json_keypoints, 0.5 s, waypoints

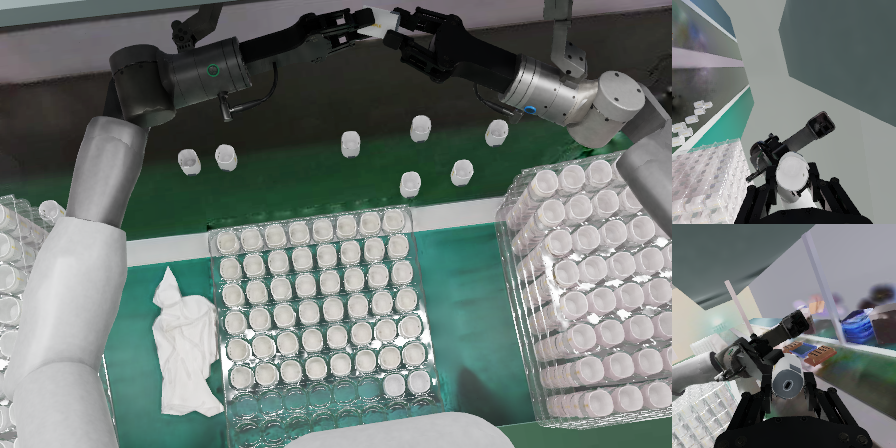R 550 -83 388, 41 89 20, 88 -33 -34, 30. L 560 -46 388, 15 -98 8, -16 6 99, 29. Camera 127 38 1160, 26 -3 -96, -12 -99 0
{"right": {"points": [500.5, -189.2, 363.7, 528.4, -74.3, 396.2, 572.1, -91.0, 379.3]}, "left": {"points": [541.9, 72.0, 377.4, 556.5, -44.6, 412.0, 564.2, -47.6, 363.3]}}

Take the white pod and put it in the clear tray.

{"right": {"points": [499.8, -187.9, 362.9, 530.5, -74.1, 393.9, 567.6, -88.0, 379.5]}, "left": {"points": [541.5, 71.4, 376.6, 554.8, -44.7, 419.7, 565.2, -48.7, 353.8]}}
